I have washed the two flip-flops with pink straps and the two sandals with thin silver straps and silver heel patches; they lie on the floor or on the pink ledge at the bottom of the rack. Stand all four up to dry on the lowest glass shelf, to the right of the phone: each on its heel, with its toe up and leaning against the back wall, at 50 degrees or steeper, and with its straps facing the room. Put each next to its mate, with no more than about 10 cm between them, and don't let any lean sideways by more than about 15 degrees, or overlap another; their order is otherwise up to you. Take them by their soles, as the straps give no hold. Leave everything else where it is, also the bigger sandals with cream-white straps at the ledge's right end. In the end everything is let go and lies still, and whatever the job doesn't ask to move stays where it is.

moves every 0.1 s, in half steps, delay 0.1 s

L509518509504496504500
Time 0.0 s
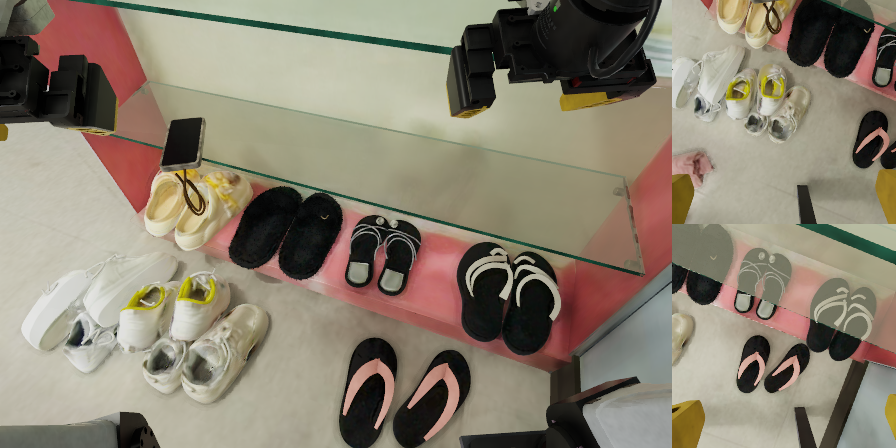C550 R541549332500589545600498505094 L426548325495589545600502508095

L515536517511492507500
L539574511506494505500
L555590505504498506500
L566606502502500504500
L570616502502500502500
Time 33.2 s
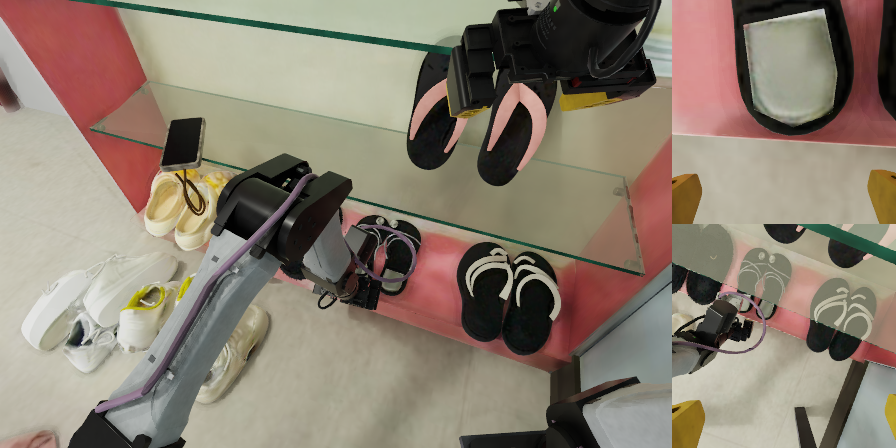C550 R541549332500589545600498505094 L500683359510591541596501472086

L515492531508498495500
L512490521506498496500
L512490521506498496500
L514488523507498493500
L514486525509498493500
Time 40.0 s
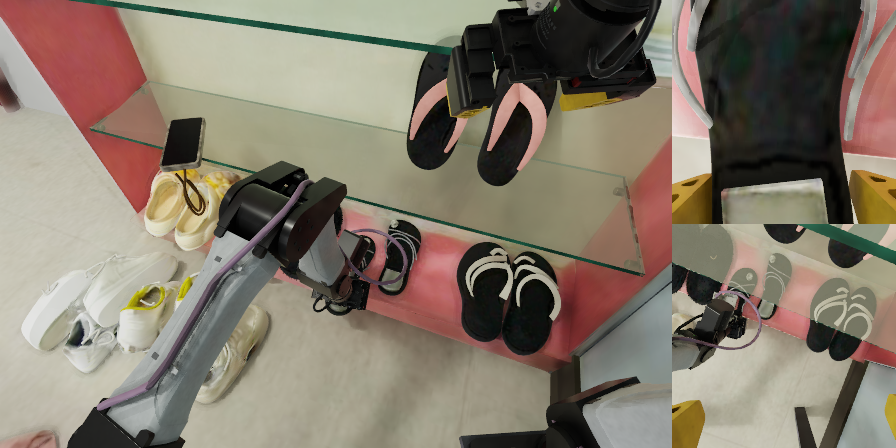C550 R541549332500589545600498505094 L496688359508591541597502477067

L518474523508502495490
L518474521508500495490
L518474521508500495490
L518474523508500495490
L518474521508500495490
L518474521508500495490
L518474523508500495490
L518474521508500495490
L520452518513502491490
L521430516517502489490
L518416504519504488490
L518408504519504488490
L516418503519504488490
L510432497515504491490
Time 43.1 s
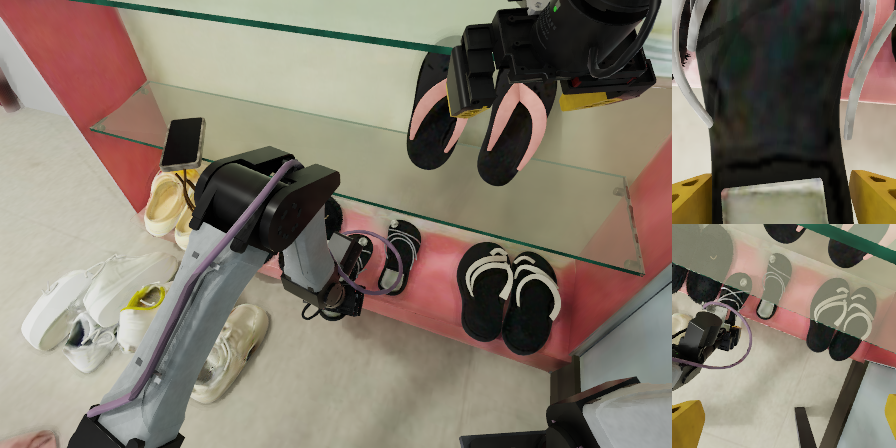C550 R541549332500589545600498505094 L492677351511590543597500475067

L503392494534512479490
L493374485542516476490
L467362471546518476490
L451360462548520476490
L427362462548516478490
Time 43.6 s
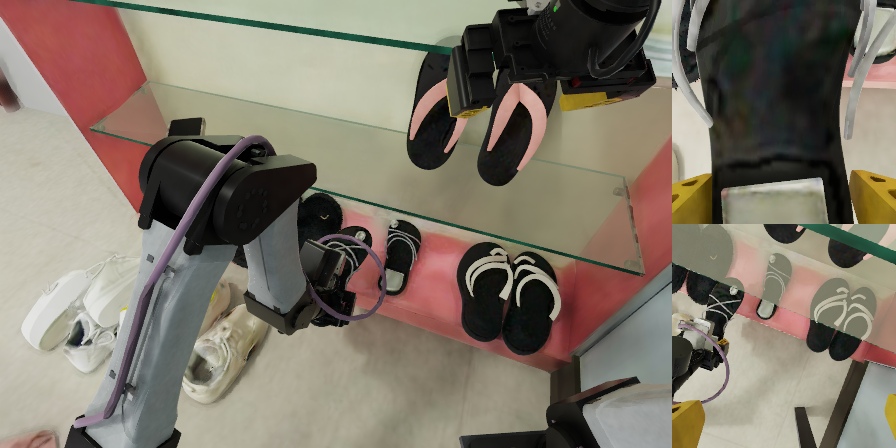C550 R541549332500589545600498505094 L487660340522582553595496468067

L417364463546512478490
L432368484548510480490
L450374500548510480490
L476372546553508482490
L488370577555508481490
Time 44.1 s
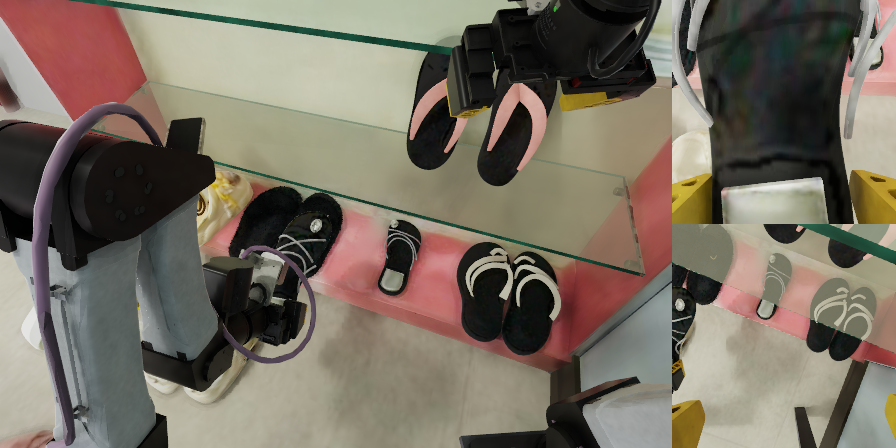C550 R541549332500589545600498505094 L467640329528569567594493467067

L501380606547506484490
L506396618537504485490
L513398631535504485490
L515398633533504485490
L517410633529502486490
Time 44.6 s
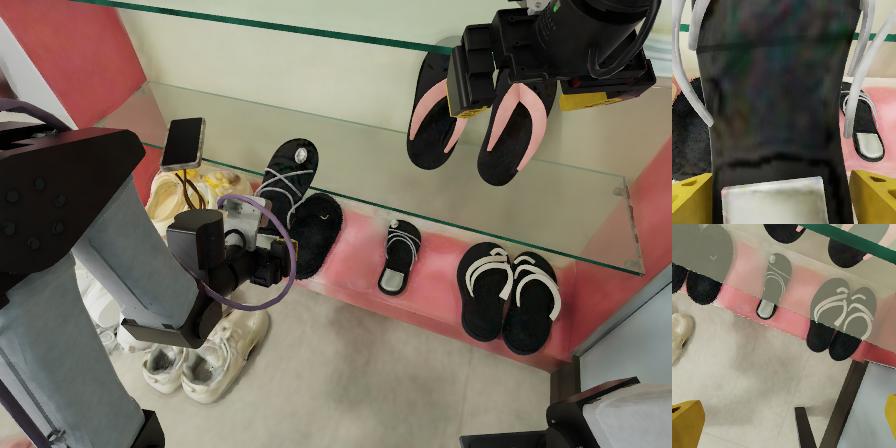C550 R541549332500589545600498505094 L466619351533545583594494466067

L518420637527502488490
L518422641527502488490
L514428641527500488490
L516436637527500488490
L518442637529500488490
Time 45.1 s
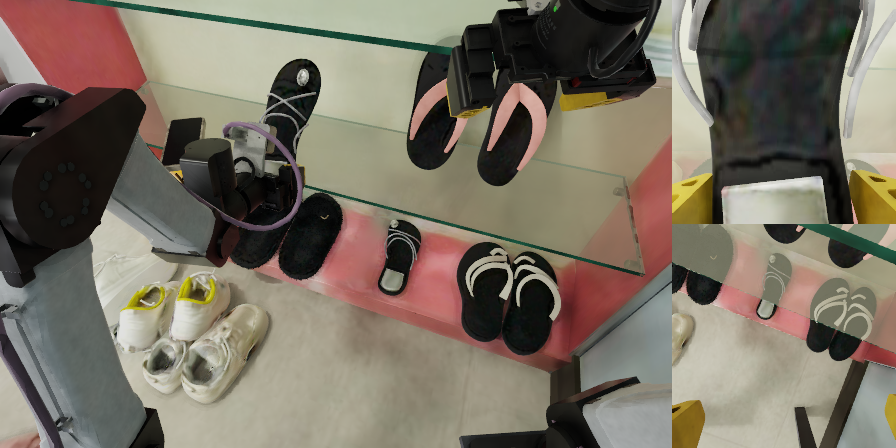C550 R541549332500589545600498505094 L470601379535525590594495465067

L521454631533500487490
L522462625535500487490
L520474613535498487490
L515478607535496487490
L516492595525496490490
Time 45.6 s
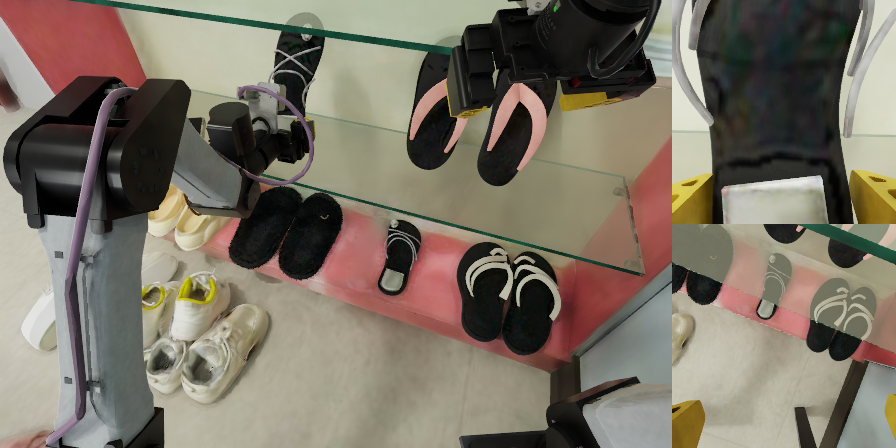C550 R541549332500589545600498505094 L473597405535509593594495465067

L521508587513498493490
L524516570510500495490
L527524560506500496490
L521530540508500495490
L514532527510500495490
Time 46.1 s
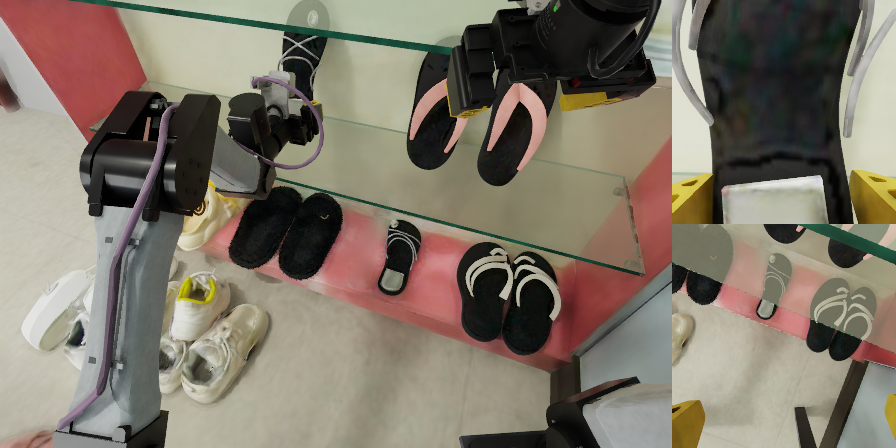C550 R541549332500589545600498505094 L476598420535500594594495465067

L509526513510500495490
L507512509514500495490
L502512506506500498490
L498518504498500500490
L498514502
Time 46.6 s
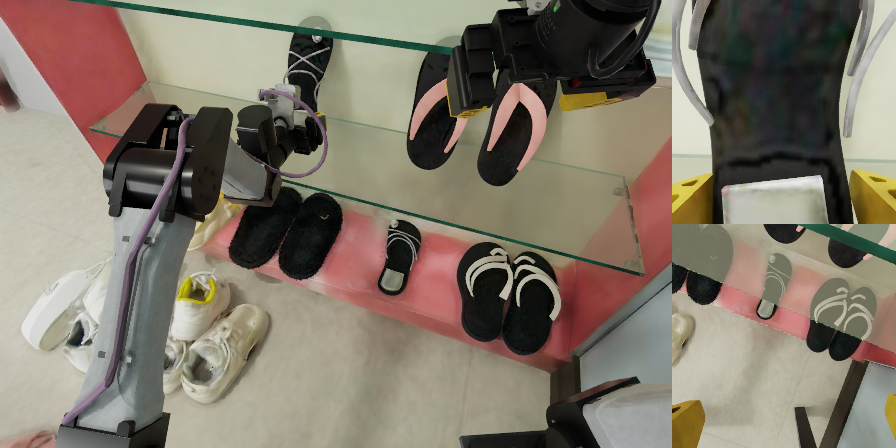C550 R541549332500589545600498505094 L477606421535503594594494465067

L498512504
L500512504
L500512504
L500512504
L498512504
L498512504
L500512502
L500512502
L500512502
L500512502
L500512502
L500512502
L502490502504500500490
L506470499510502499490
L506470499510502499529
L504470500510502499529
L504472500510502499524
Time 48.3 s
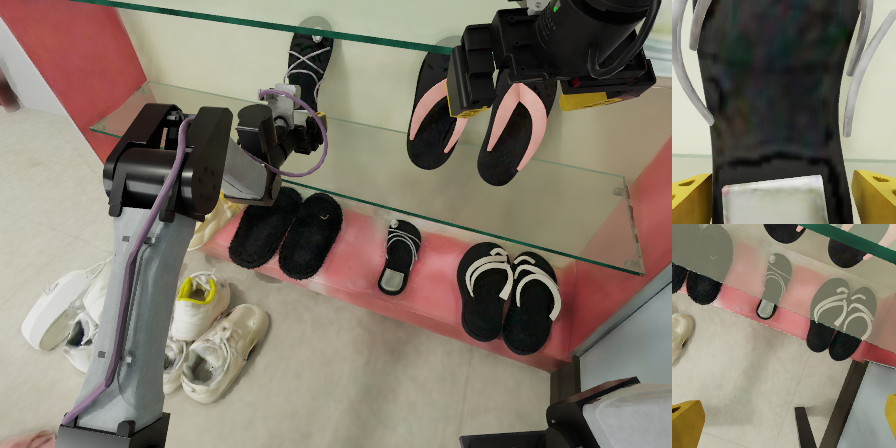C550 R541549332500589545600498505094 L477605421535503594594494465082

L504474500508502499500
L504478498508502499500
L504478498506502499500
L494442472516502501500
L483408445524504500500
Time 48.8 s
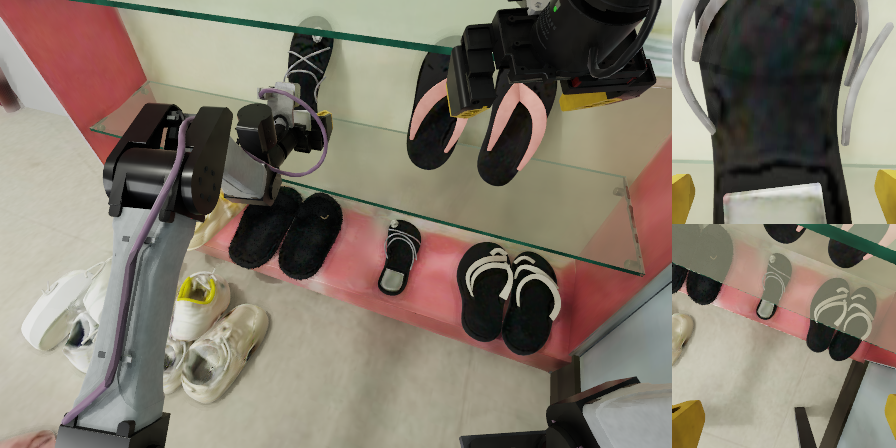C550 R541549332500589545600498505094 L477604421535501594594495465094

L474412406516502503500
L472410386510500505500
L479438369499496506500
L488474362487494509500
L506538353465494513500
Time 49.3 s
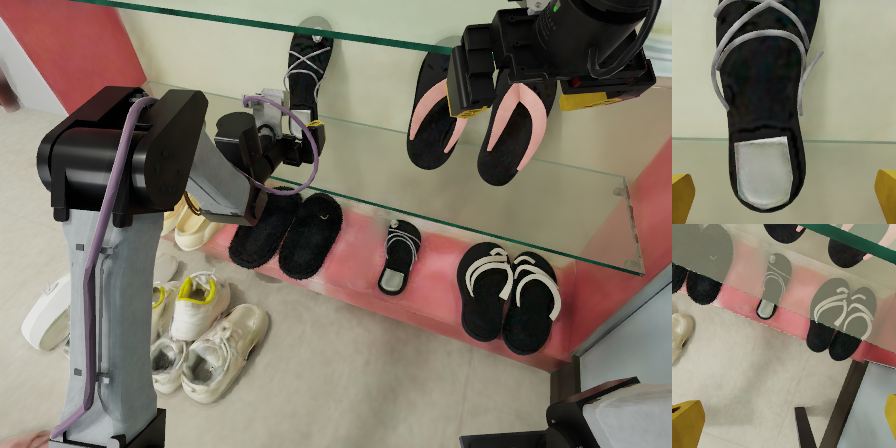C550 R541549332500589545600498505094 L474598401535505593594495465094

L519588346447492518500
L542610352441496519500
L548618357441496519500
L549638371440494521500
L548660376438492523500
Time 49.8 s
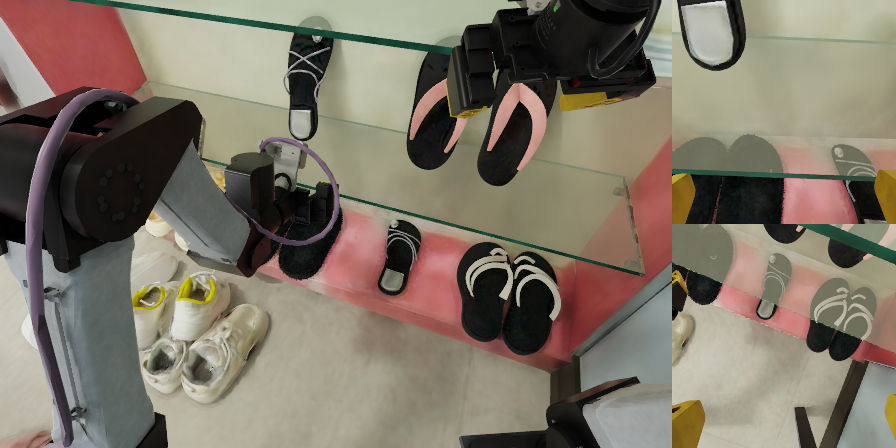C550 R541549332500589545600498505094 L481614372533538587594494467094

L553658395440490523500
L554660405442490525500
L548662408442490527500
L549654412446490527500
L545654410446490531500
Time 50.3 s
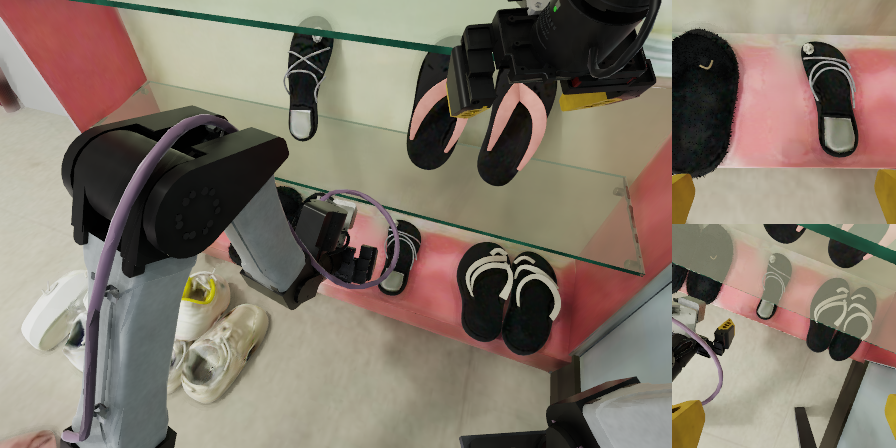C550 R541549332500589545600498505094 L498641354527568568594496467094

L540658406445490533500
L540654422449492534500
L541650440453494534500
L538630475462496527500
L532612495468498521500
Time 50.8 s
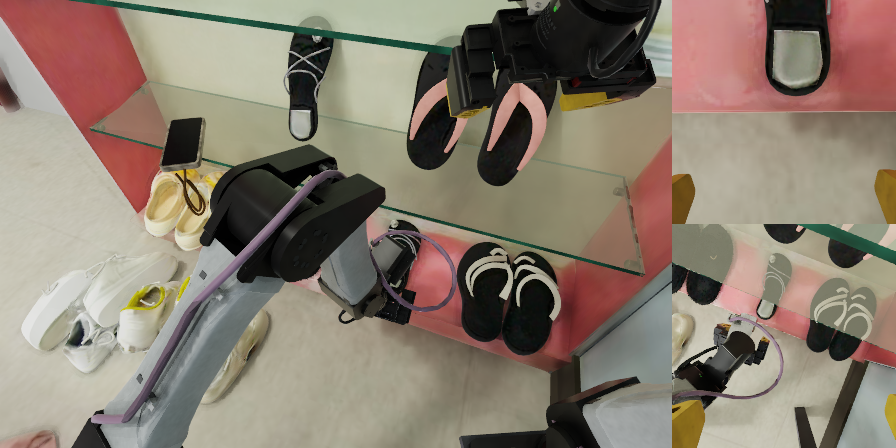C550 R541549332500589545600498505094 L515668345517587547594500466094

L514586521477498516500
L507570536481498512500
L495554537487498509500
L487544533489498507500
L483532515493498507500
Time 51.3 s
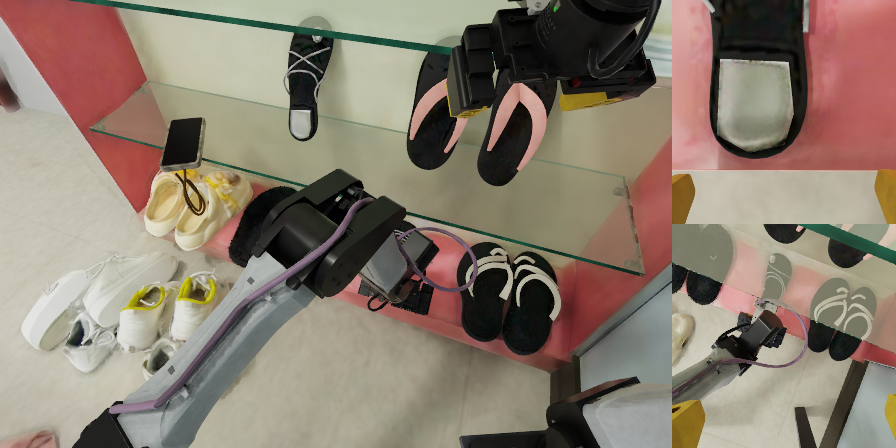C550 R541549332500589545600498505094 L525679355515589543595500467094

L486522505498498504500
L485522491
L483522485496500504500
L483522485495500506500
L481524484495500506500
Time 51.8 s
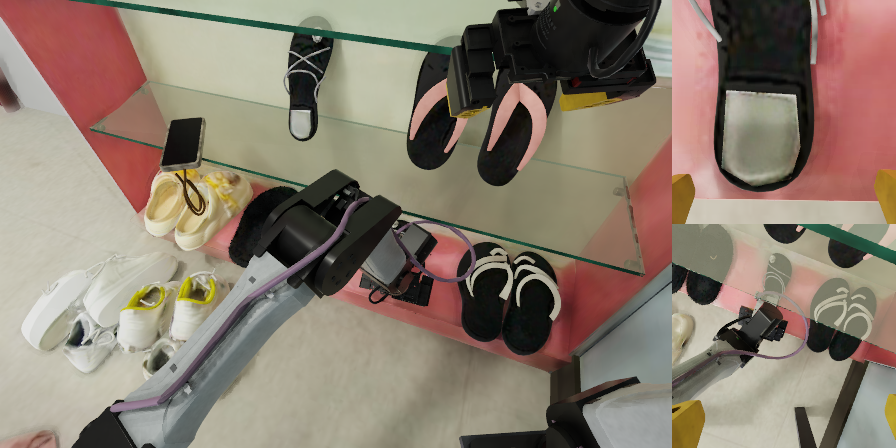C550 R541549332500589545600498505094 L526680359516588544595499468094

L481524484495500506500
L481524484495500506500
L481524484495500506500
L481524484495500506500
L481524484495500506500
L481522484495500506500
L485518485495500506500
L487510489
L489508491
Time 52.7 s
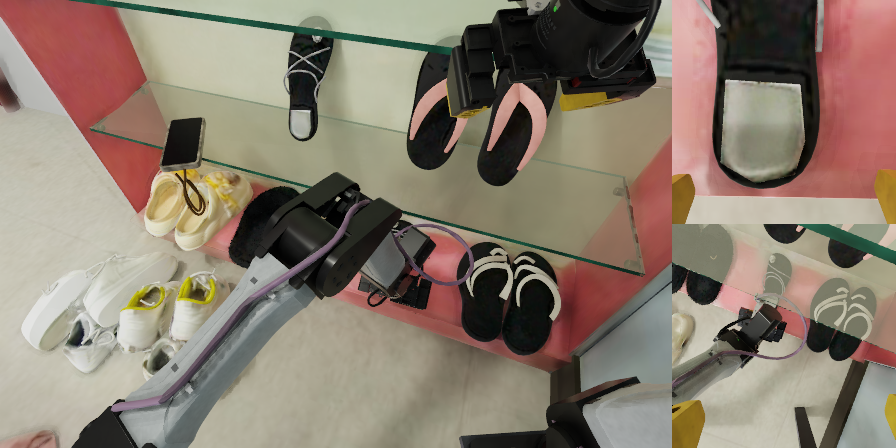C550 R541549332500589545600498505094 L525682358515589543595499468094

L489506493
L489506493
L489506493
L489506493
L489506493
L491506493
L492504495
L494504497
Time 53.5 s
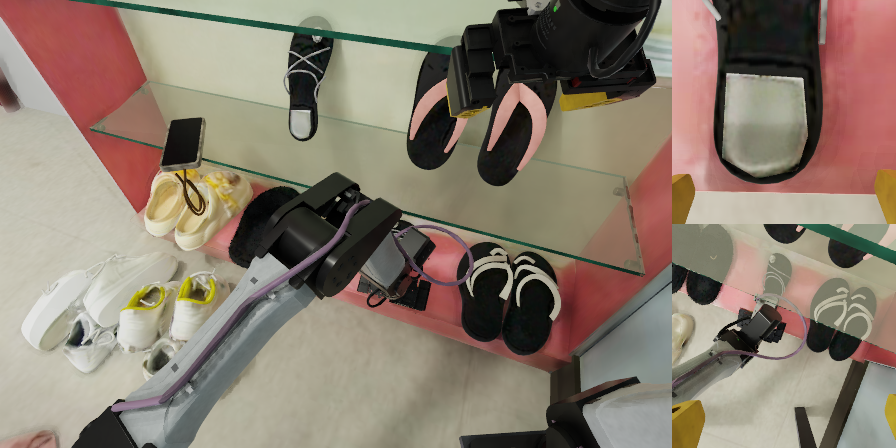C550 R541549332500589545600498505094 L525682358514590542595500468094

L494502499
L496502498
L494502499
L496502498
L496502498
L496502498
L496502498
L496502498
L496502498
L496502498
L493516511494502504500
L492528523489506507500
L502528544490504505500
L511520555494502501500
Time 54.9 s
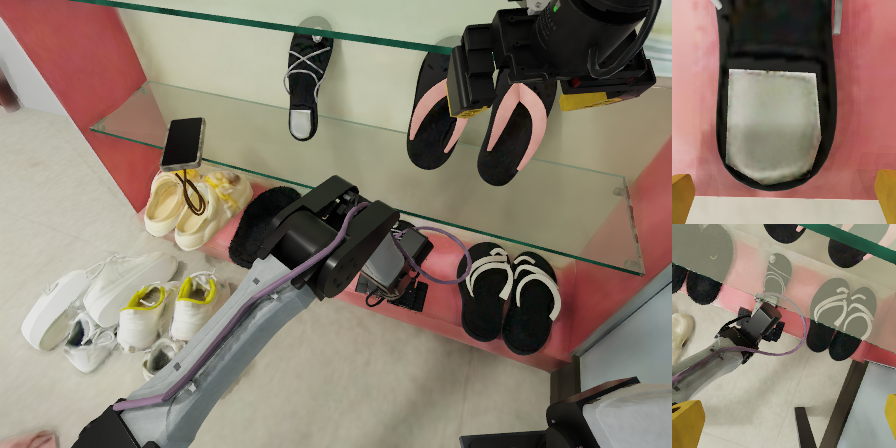C550 R541549332500589545600498505094 L523685359511591540595503468094

L518508549498502496500
L523504540500504496500
L522504528500504496500
L520506524498504494500
L516504519498502494500
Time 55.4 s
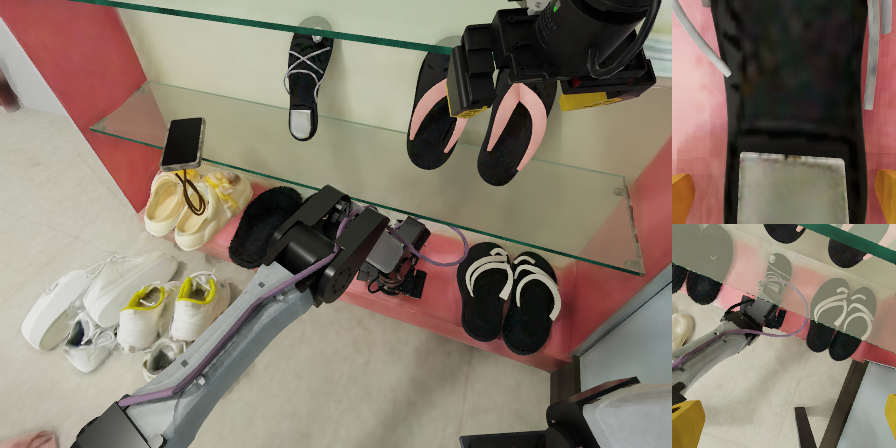C550 R541549332500589545600498505094 L525689368511591540595503468094

L514502519
L511504511
L513506507
L512500505502502496500
L513492509505500494500
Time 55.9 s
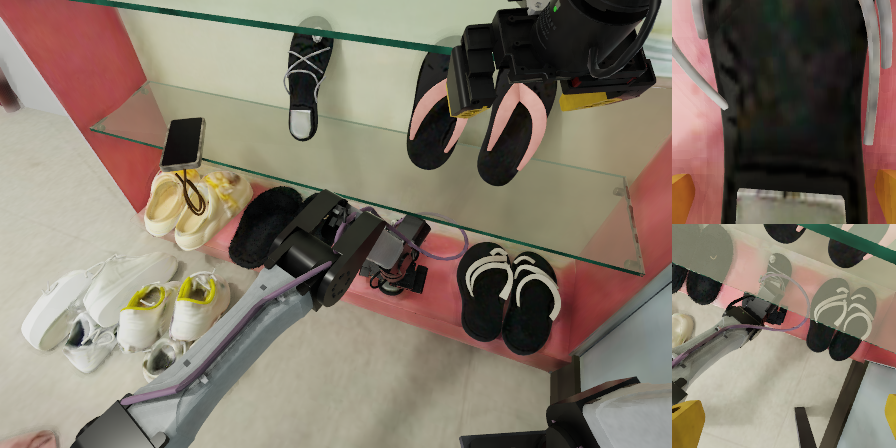C550 R541549332500589545600498505094 L526689372512591540595502468094

L511492507506500496460
L510494505504500496460
L508494505504500496460
L508492505502500498460
L508492505502500498460
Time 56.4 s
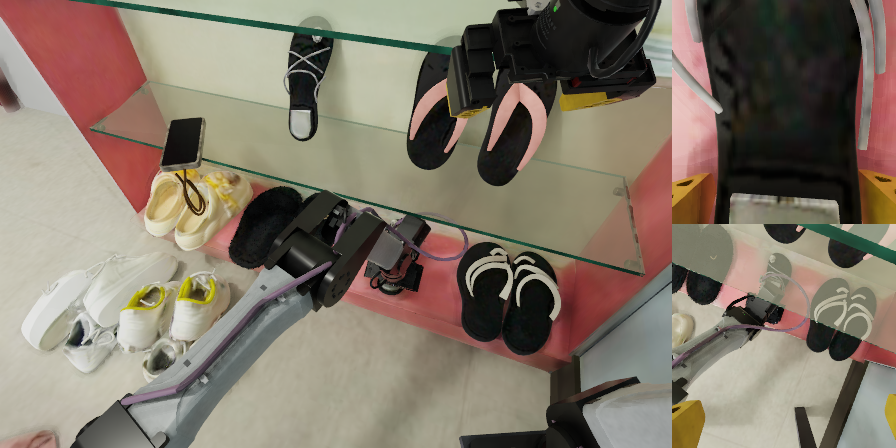C550 R541549332500589545600498505094 L526689372513590541595501468072

L508492505502500496460
L528442520521496486490
L545390534538494473490
L528392500538492477490
L518396478535492481490
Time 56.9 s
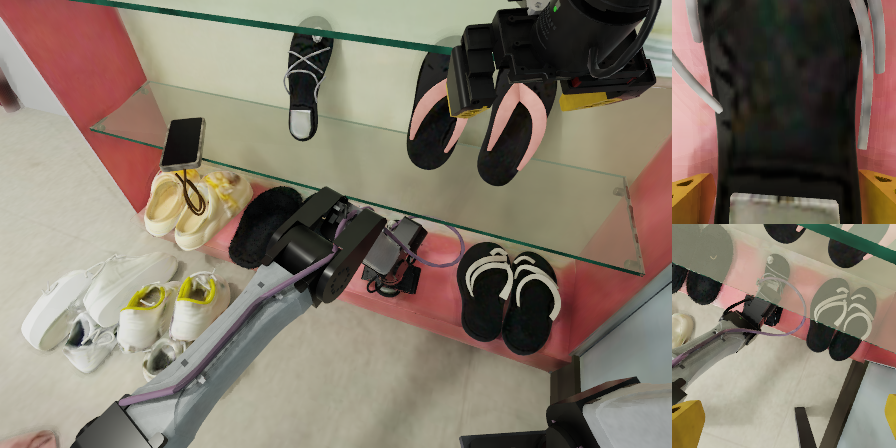C550 R541549332500589545600498505094 L524689369513589544595501469072

L526404474531496483490
L532410479529498482490
L532438497519498484490
L523468508509498489490
L530466528511496487490
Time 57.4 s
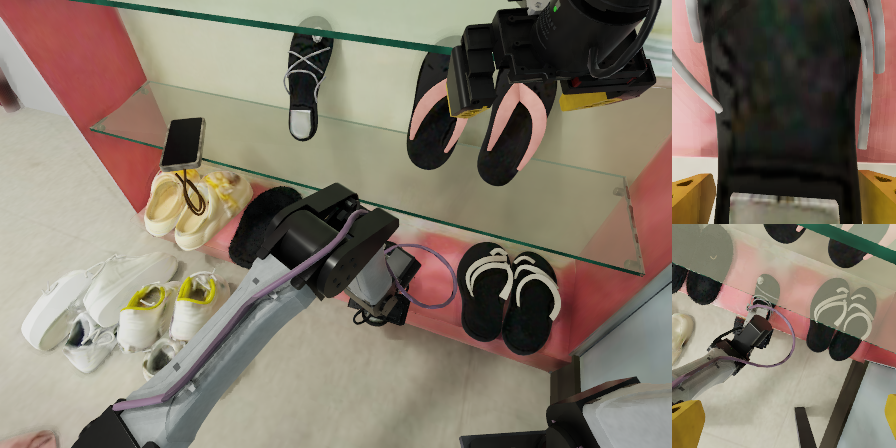C550 R541549332500589545600498505094 L516689353509589544595505469072

L533464531511498487490
L535462529511498487490
L535462529511498487490
L535464529511498487490
L535462529511498487490
L535462529511498487490
L537464529511498487490
L535462529511498487490
L535462529511498487490
L535462529511498487490
L535462529511498487490
L535464529511498487490
L535464529511498489490
L531464530511498489490
L528466528511498489490
L526468526509500491490
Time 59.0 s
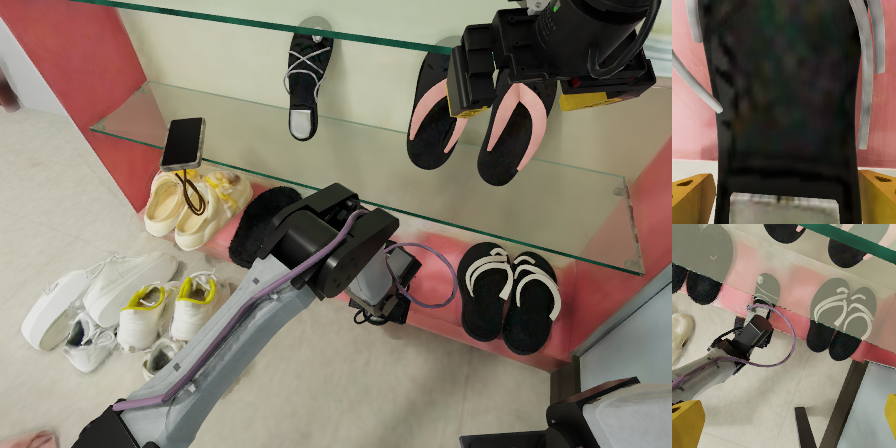C550 R541549332500589545600498505094 L517689353510589545595504470072

L526468524509500491490
L524468524509500491490
L524468524509500491490
L524468524509500491490
L524470522507500493490
L524470522507500493490
L524470522507500493490
L522472520507500493490
L522472520507500493490
L522472520507500493490
L522472520507500493490
L522472520507500493490
L522472520507500493490
L520472518507500493490
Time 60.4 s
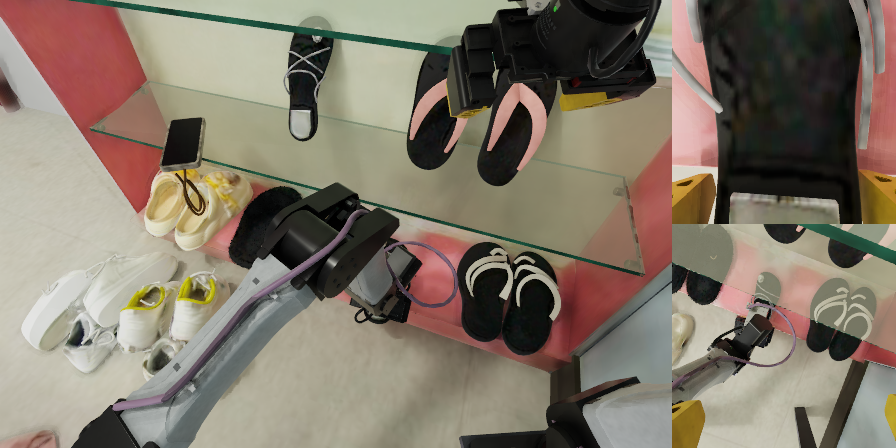C550 R541549332500589545600498505094 L518688354511588546595504470072

L517474517505500494490
L515478513506500496490
L511486509
L508492505
L506492503
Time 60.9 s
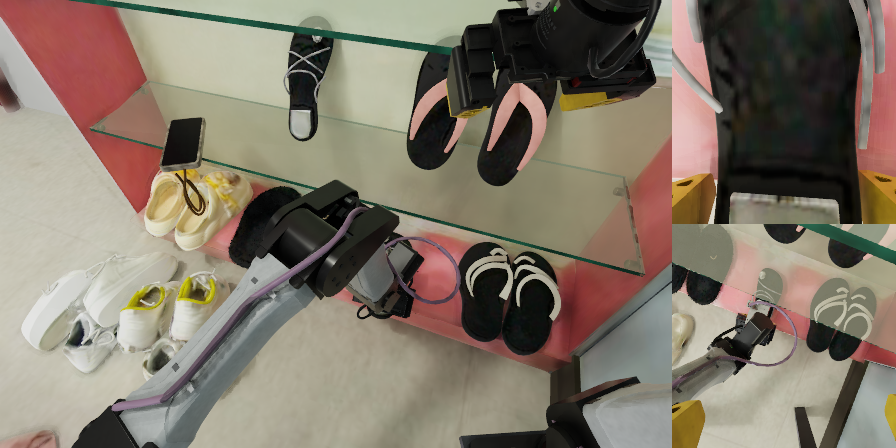C550 R541549332500589545600498505094 L520686356513587548595502470072

L506492503
L504494502
L504494502
L504494502
L513450507515496489490
L519408510530492477490
L495388484532490477490
L475386466532488477490
L441392445530486479490
L416400431529482484490
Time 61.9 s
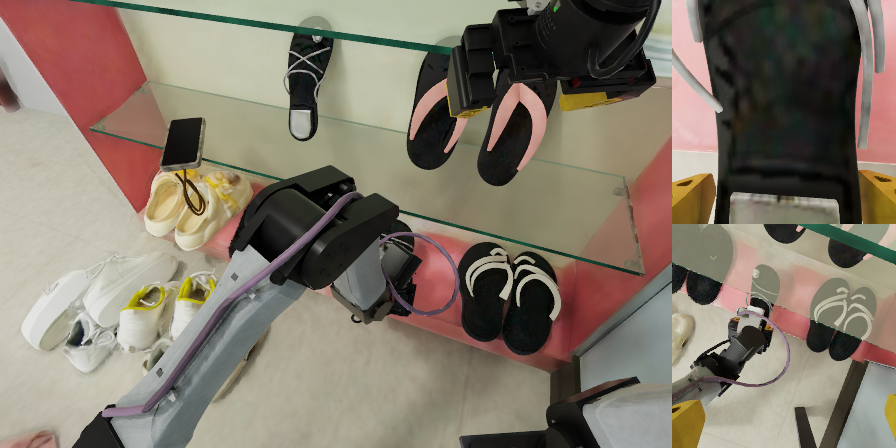C550 R541549332500589545600498505094 L517670351519579558596497473072

L404400428529482484490
L404390434533482483490
L409382439535484481490
L409376443537486483490
L420380461537492487490
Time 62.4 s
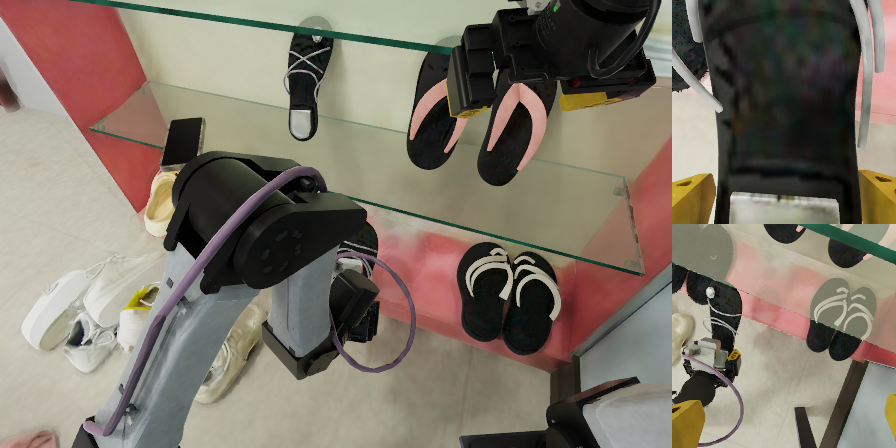C550 R541549332500589545600498505094 L496652332518570569598494481072

L432384478539496491490
L462392505540504493490
L482398524538512495490
L504388566544514492490
L522378594546516492490
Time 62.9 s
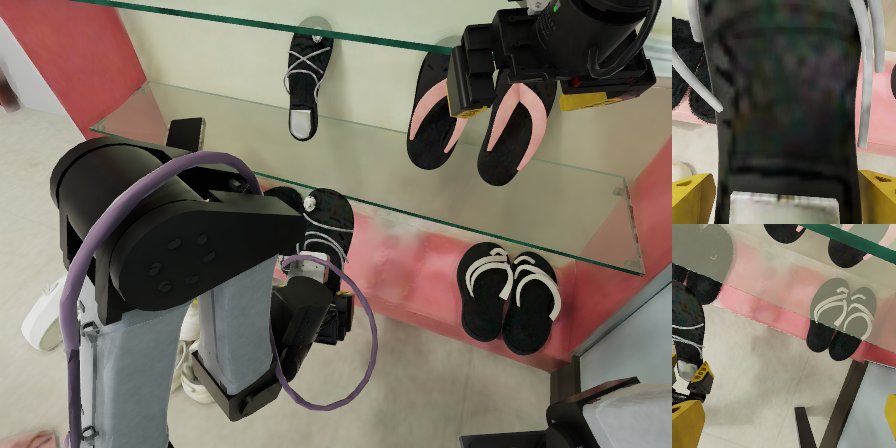C550 R541549332500589545600498505094 L487630330522552582597491479072

L533392608538518499490
L539408611531520505490
L537422611525522508490
L533438610521520510490
L534448614521520510490
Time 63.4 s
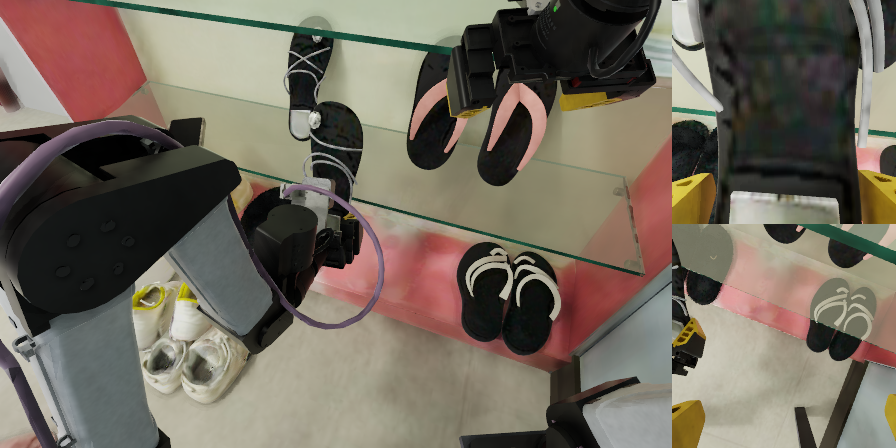C550 R541549332500589545600498505094 L492607354528527592596491473072

L540456617523520508490
L542474617521520508490
L540490615519518510490
L537504609517518509490
L535512607517516509490
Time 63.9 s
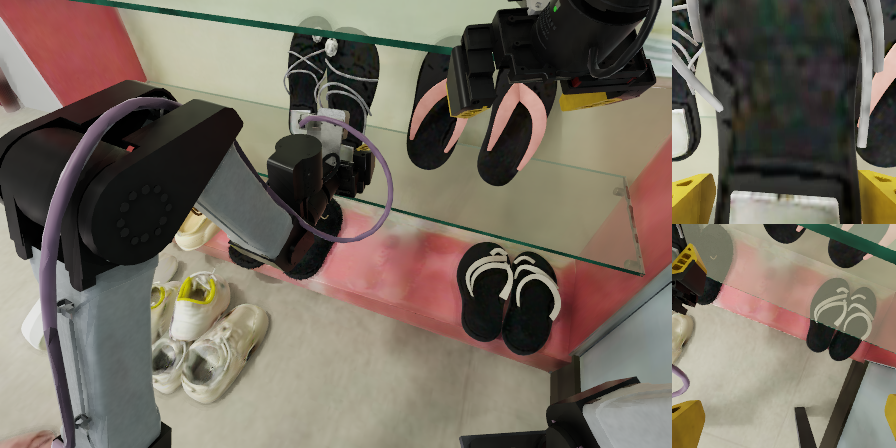C550 R541549332500589545600498505094 L498593378533511594594496467072

L532530600513514509490
L530546594509512509490
L529550582505512508490
L526548576504510506490
L523546562504508506490
